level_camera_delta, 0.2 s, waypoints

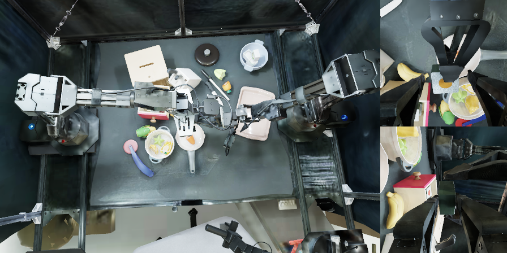R 8 820 216, -98 20 -7, -20 -98 -2, 21. L -7 816 218, 23 97 3, 7 2 -100, 60. Camera 981, -1 97 23, 100 1 0

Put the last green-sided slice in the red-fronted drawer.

R500500500500500500479 L500500500501500499458
